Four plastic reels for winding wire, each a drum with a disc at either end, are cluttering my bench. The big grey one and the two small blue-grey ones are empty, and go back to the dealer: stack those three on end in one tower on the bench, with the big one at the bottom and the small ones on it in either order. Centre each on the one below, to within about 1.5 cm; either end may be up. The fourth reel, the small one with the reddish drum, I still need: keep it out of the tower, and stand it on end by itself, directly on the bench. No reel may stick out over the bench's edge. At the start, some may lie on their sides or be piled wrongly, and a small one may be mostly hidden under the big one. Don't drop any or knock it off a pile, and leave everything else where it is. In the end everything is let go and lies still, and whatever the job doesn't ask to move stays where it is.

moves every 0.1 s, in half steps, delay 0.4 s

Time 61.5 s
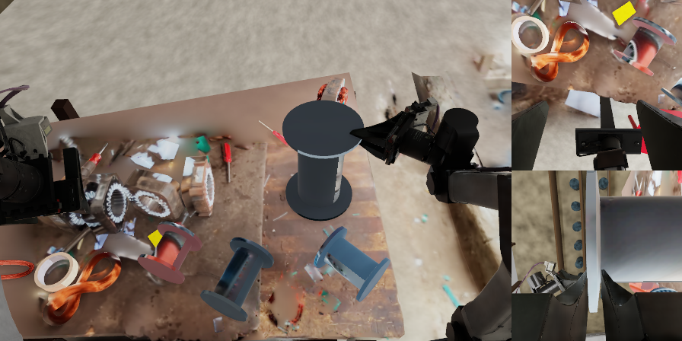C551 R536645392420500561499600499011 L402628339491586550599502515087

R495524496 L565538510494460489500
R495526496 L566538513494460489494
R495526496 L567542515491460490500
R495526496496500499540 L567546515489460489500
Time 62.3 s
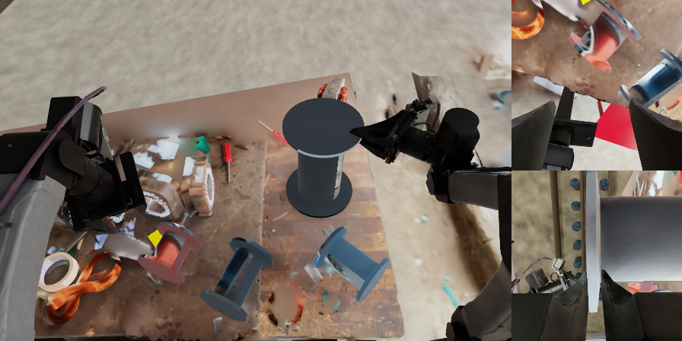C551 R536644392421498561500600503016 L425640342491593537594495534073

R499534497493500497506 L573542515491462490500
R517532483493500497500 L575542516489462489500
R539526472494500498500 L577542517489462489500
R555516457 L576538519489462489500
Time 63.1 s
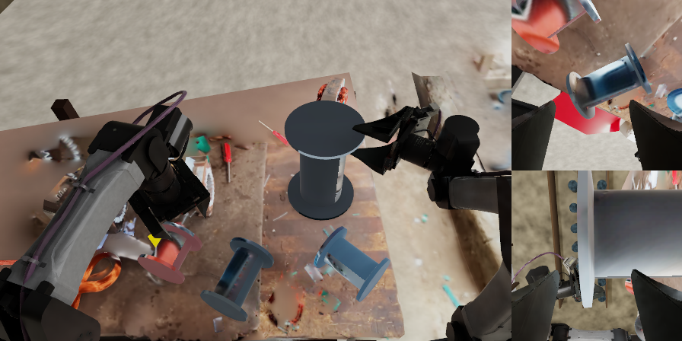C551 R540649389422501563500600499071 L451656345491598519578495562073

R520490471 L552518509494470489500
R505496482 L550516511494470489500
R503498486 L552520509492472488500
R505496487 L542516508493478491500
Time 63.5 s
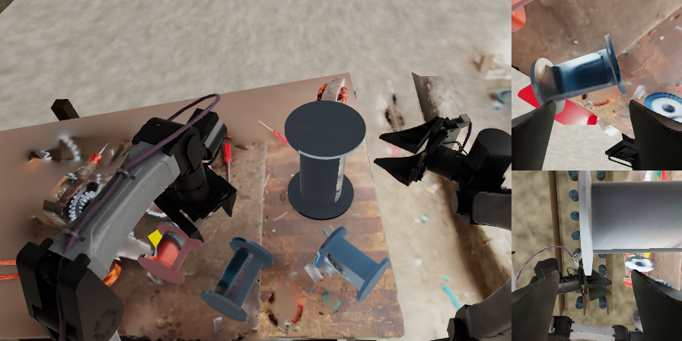C551 R551648382426500567500600500071 L463662347492599512568497573073

R504496489 L532516506494480489500
R504494491 L527514508495480490500
R500496494 L524518505493482491500
R500498496 L520524503492484493500
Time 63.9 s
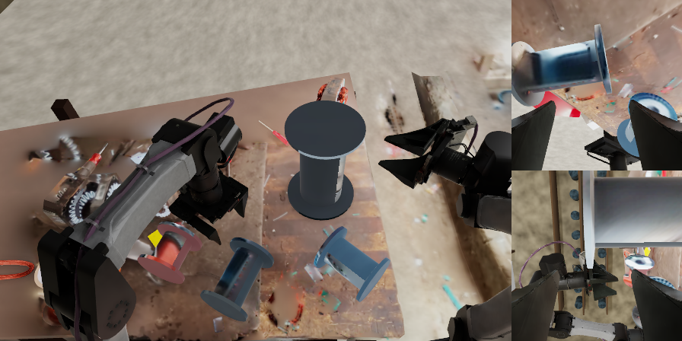C551 R552648381425500566500600500071 L469666348494600507559498581073

L518526503491486495500
L515526499491486495500
L516528498491486495500
L514528497491486496500
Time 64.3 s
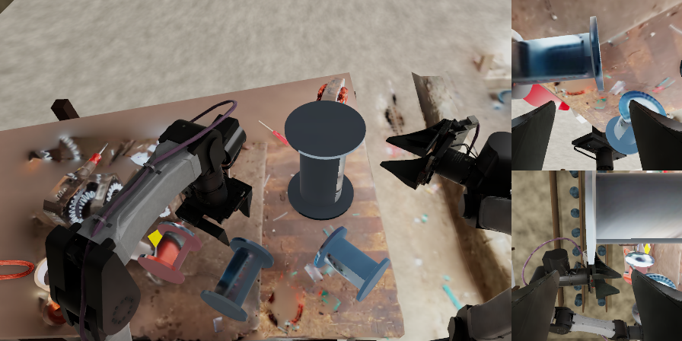C551 R552647380424500565500600501071 L471667348497600505553497585073

L510522497491490496500
L508518497493494497500
L506514496494496498500
L505514498496496500500
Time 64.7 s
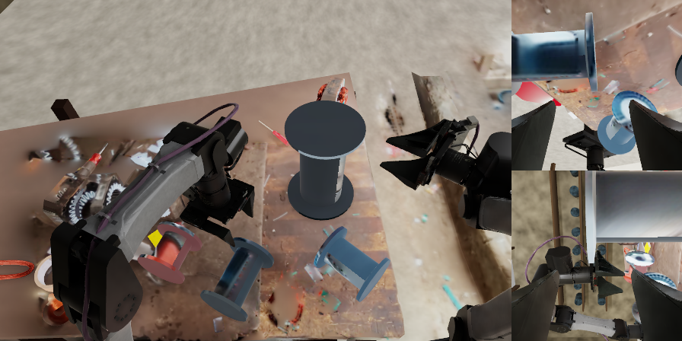C551 R552647379424500565500600501071 L473669349499600503548498588073

L505514498
L504512500
L503512497
L503508497
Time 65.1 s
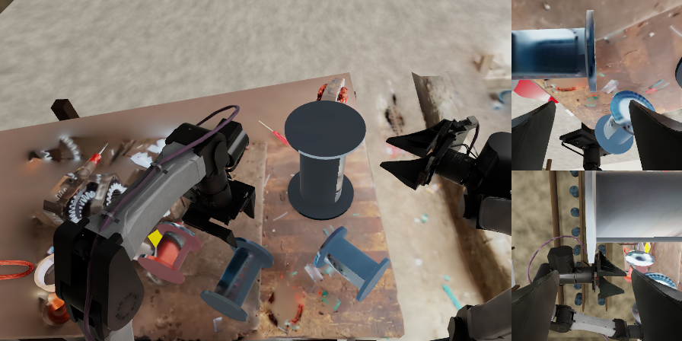C551 R552647379424500565500600501071 L473670349500600502546499589073

L503504499
hold
hold
hold
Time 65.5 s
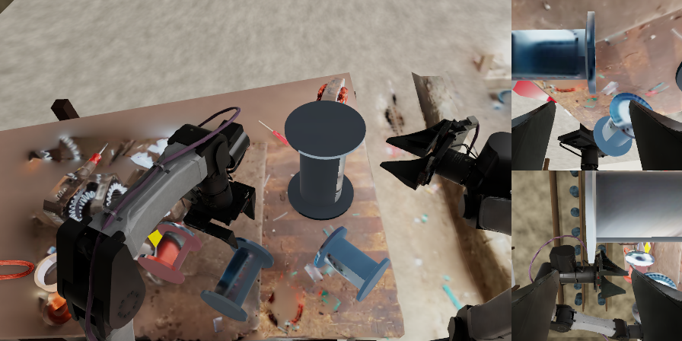C551 R552647379424500565500600501071 L474672349500600500545500589073

hold
hold
L500514500
L500530500499500497500
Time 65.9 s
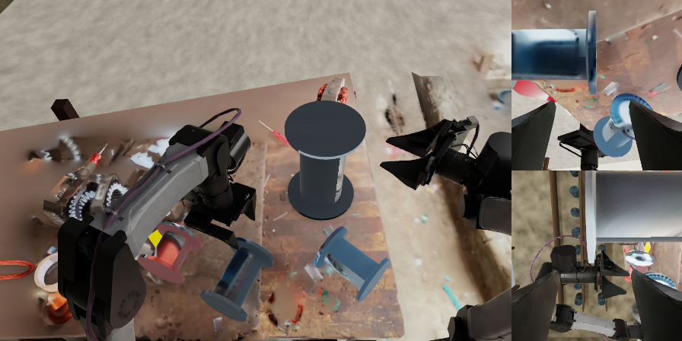C551 R552647379424500565500600501071 L474672349500600500545500590073

L498540495
L497536492
L496530494
L495526496
L497522497
L495520496
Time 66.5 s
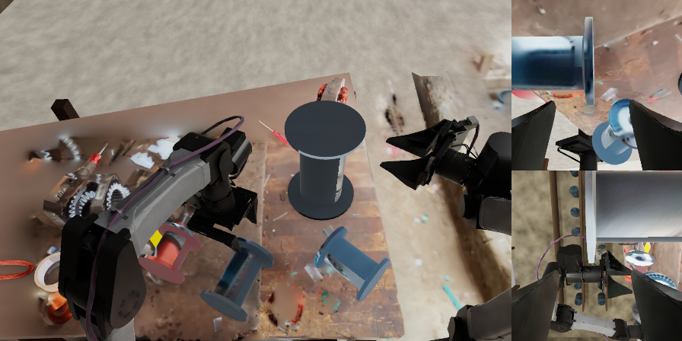C551 R552647379424500565500600501071 L474677349500600500545500590073

L496512499
L497504497
L496500499
hold
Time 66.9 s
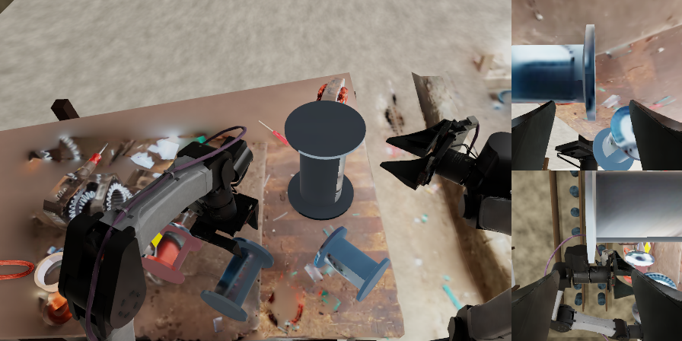C551 R552647379424500565500600501071 L474683349501600500545500590073

hold
hold
L497498501498500499460
L497498501498500499460
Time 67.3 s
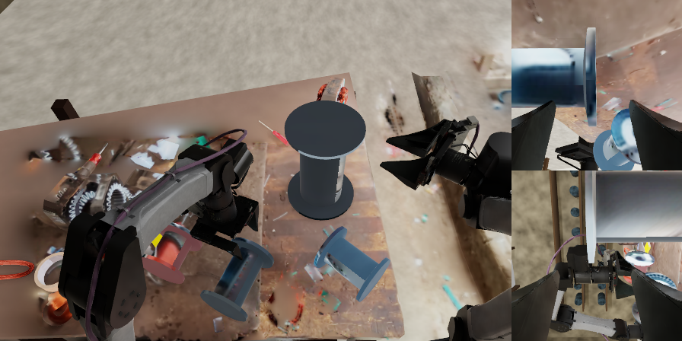C551 R552647379424500565500600501071 L474684348500600499545500590073

L499498502500500500460
L501498503500500500466
L500498500500500500475
L499498502500500500490
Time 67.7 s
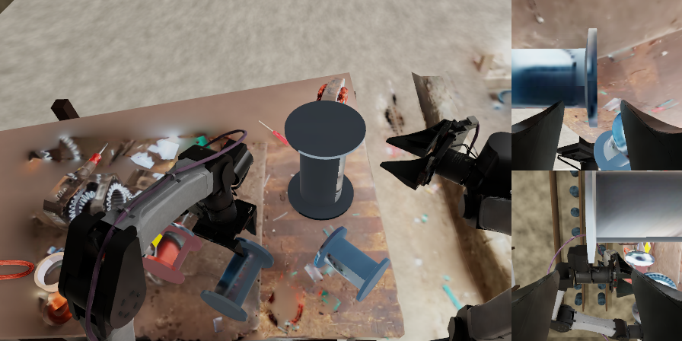C551 R552647379424500565500600501071 L474684348500600499545501590033

L501498503501500498490
L501498503501500498490
hold
hold
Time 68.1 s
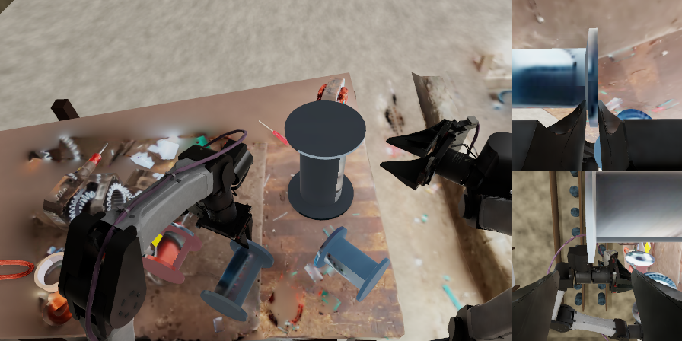C551 R552647379424500565500600501071 L474684348500600499545501590011

L502476501
L500456500
L505428504512502492490
L510410508526504482490
L511384504535508475490
L513356501544510470490
L515350499547512467490
L519354501545512468490
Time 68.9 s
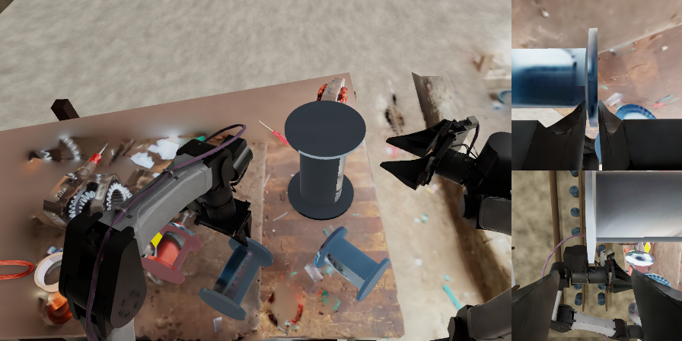C551 R552647379424500565500600501071 L474679348501600499545501589011

L523354502545512468490
L527350508545514468490
L534340513547514467490
L537334514548514465490
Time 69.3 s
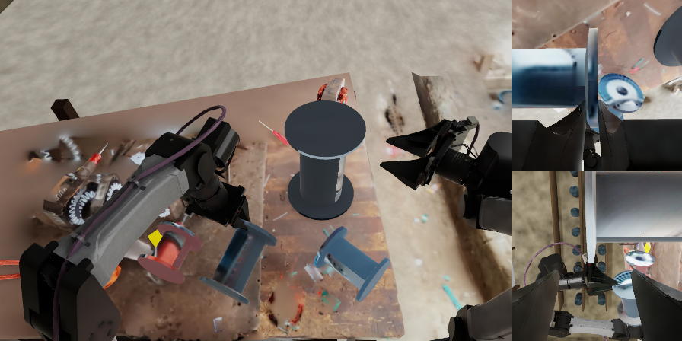C551 R552647379424500565500600501071 L476662349514597518546478586011

L540334520550514466490
L541334522548512465490
L543336527548512465490
L549342534548512465490
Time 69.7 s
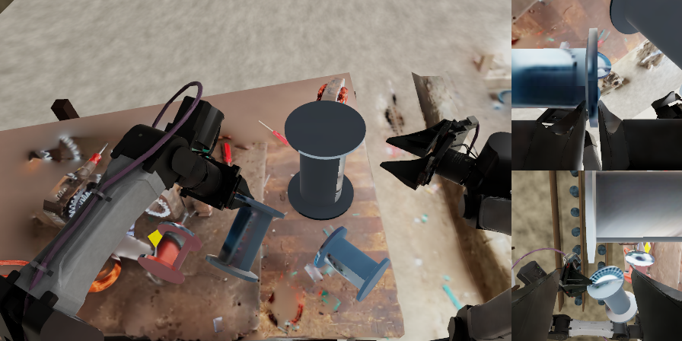C551 R552647379424500565500600501071 L481641353531587538545452575011

L554362542545512468490
L560382549539512472490
L557402548533512476490
L553410546533510476490
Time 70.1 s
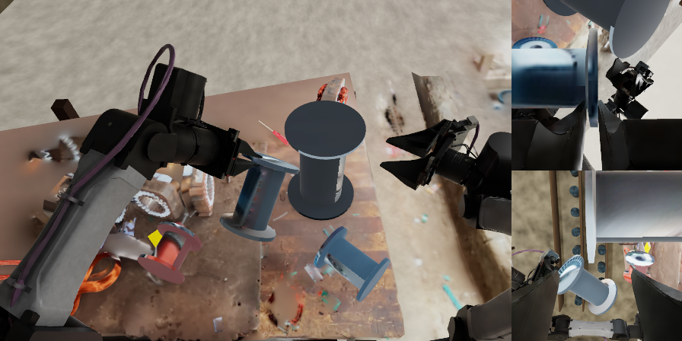C551 R552647379424500565500600501071 L487620359545571554538430561011

L547418544533510476490
L546422541530508477490
L547434544528508477490
L548442548530508477490
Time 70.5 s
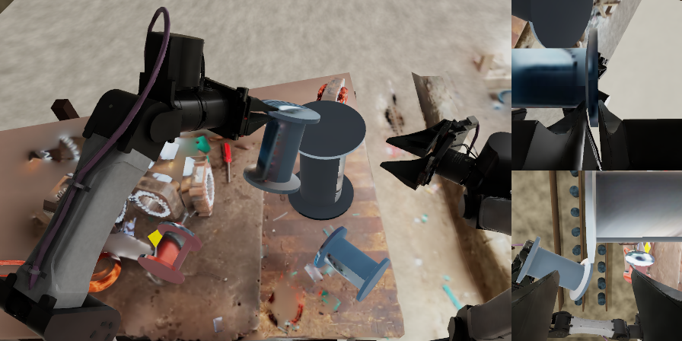C551 R552647379424500565500600501071 L496605370556552564530415544011

L546460548529508475490
L544472547529508475490
L537504538526506476490
L532536534518506481490
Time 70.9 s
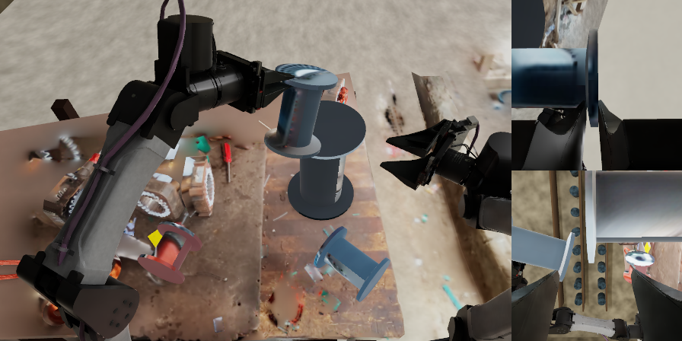C551 R552647379424500565500600501071 L505597382563533570520406526011

L521544519507506488490
L512530502506506490490
L504514495511504487490
L501512492511504489490
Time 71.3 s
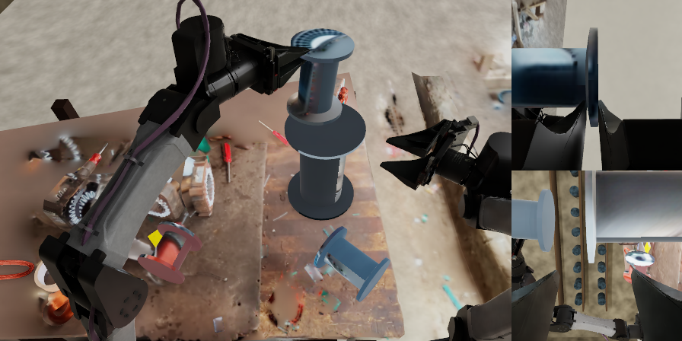C551 R552647379424500565500600501071 L511595391568512573509401508011

L497500486508504490490
L494482483508502490490
L495474481508502490490
L493472480507502492490
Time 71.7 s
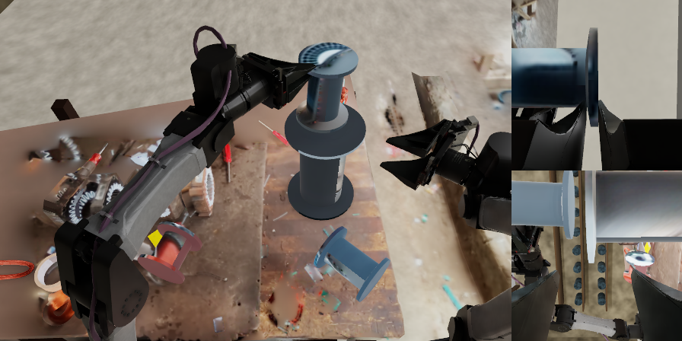C551 R552647379424500565500600501071 L514606395569507572506400504011

L491474479505502491490
L491478479505502493490
L493480478504502495490
L493478478
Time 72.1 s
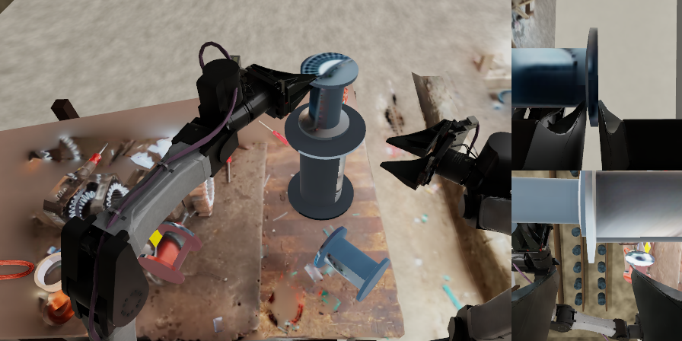C551 R552647379424500565500600501071 L515611396570505571504400503011

L493478480
L493478480
L493478480
L495478481
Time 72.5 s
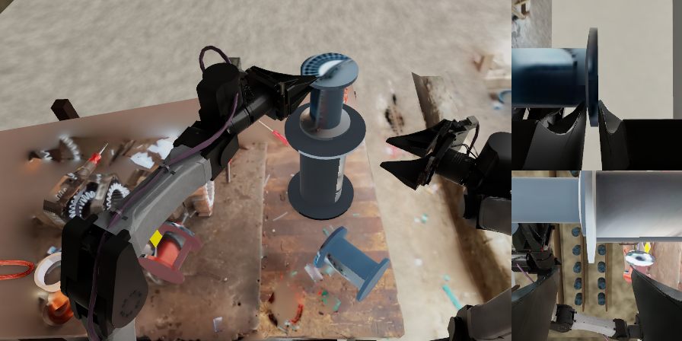C551 R552647379424500565500600501071 L515611395570503571503400501011

L496478483
L496478488
L495478490
L497478492
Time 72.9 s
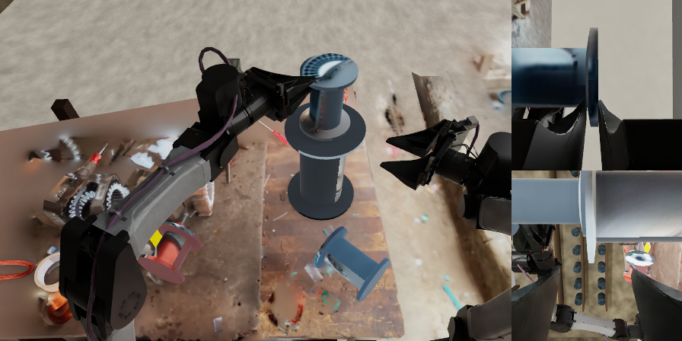C551 R552647379424500565500600501071 L514611395570503571502400501011

L496478494
L497480497
L498486499
L497490501
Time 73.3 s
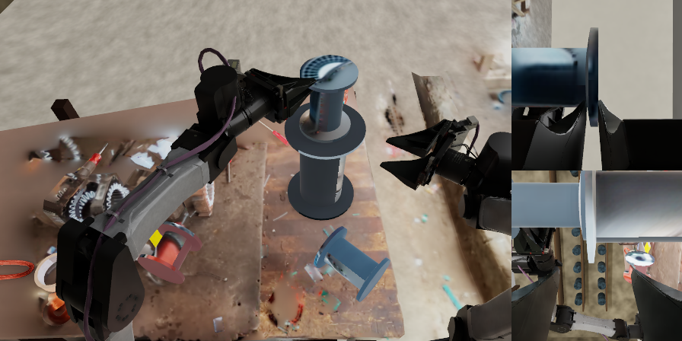C551 R552647379424500565500600501071 L514611393571503570502400502011

L499494502
L499494502
L499494502
L499494502
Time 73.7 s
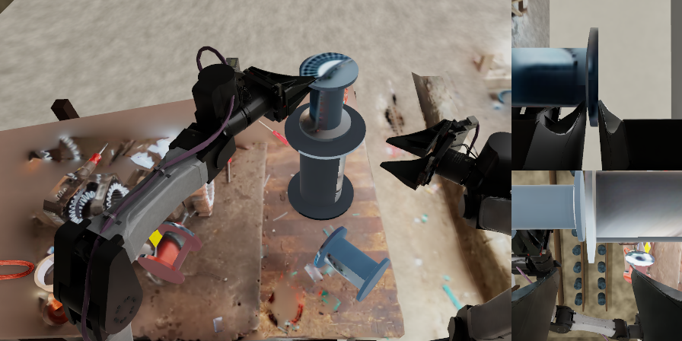C551 R552647379424500565500600501071 L514609393571502570502400501011

L499494502
L499494502
L499494502
L499494502
L499494502
L500494500
L502504501
L503516499
L503524499
L502538501495498502490
L500546500490498505490
L500538500492498503490
L500530500495500502490
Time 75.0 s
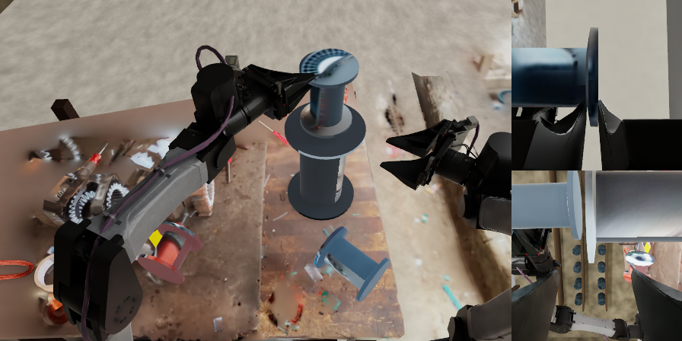C551 R552647379424500565500600501071 L514607393571498570500400497011

L501528498495500502490
L501528498494500504540
L501530498492500503540
L502526501495500502540
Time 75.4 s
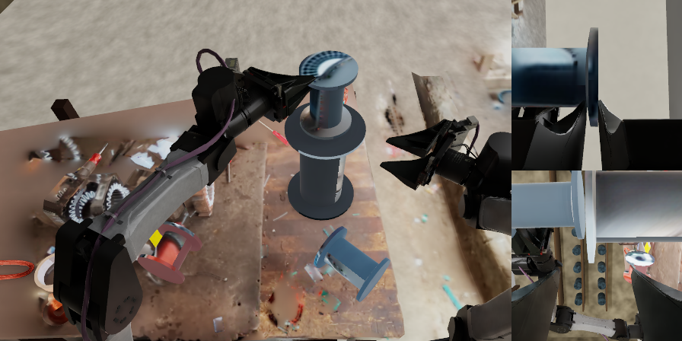C551 R552647379424500565500600501071 L514609393571499571500400498011

L503530503494500504523
L506536507493500506517
L504530506494500504507
L504526506
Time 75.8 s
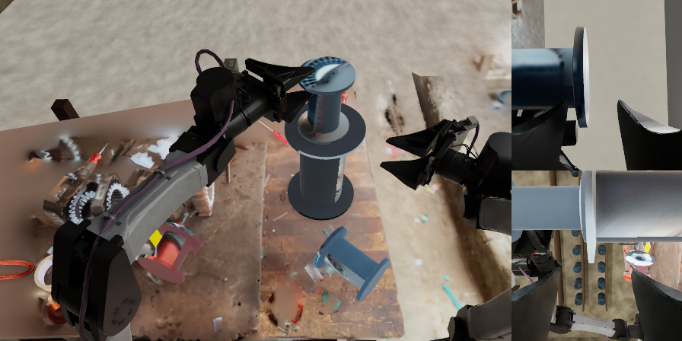C551 R552647379424500565500600501071 L513608392571498570499400498052

L504522506
L504516506
R488510487494506487500 L504514506
R477520472487510473500 L504514506
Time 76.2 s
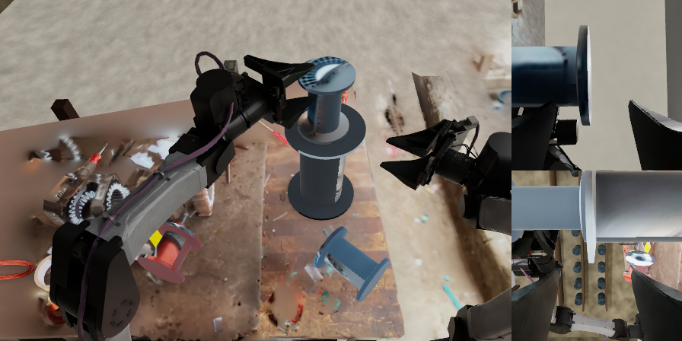C551 R552647379424500565500600501071 L513610392571499571500400499072

R469518462495514457500 L487514489
R467516464506514446500 L471514474
R472518472509516443500 L453508456493496508500
R478516479508518441500 L438470439496494509500
